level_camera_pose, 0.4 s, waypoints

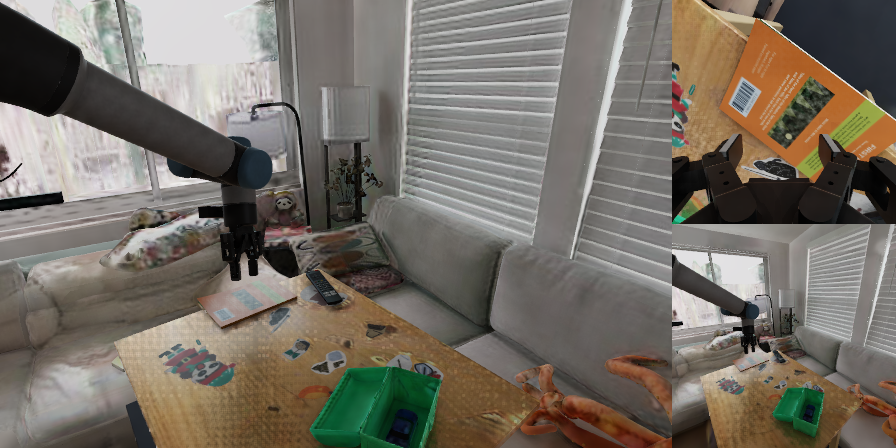R -212 415 809, 7 93 -36, 29 32 90, 68. Camera 488, -1 35 94, 100 2 0
R447604452507593464529532590068

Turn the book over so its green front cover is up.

R436606466529578445481561576060
